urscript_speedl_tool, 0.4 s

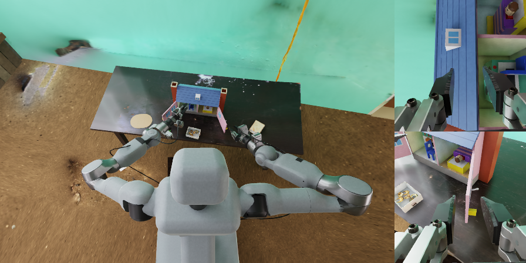R 208 1083 599, -38 50 77, 90 1 44, 31. L -66 1119 770, 61 4 79, 6 99 -9, 31. Camera 1274, 0 88 47, 100 -1 0

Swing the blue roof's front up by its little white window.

speedl(in_tool([0.000, 0.000, 0.000, 0.00, 0.00, 0.00]), a=5) # right
rq_move(174) # right
speedl(in_tool([0.013, 0.005, 0.026, 0.06, 0.04, 0.20]), a=5) # left
rq_move(174) # left
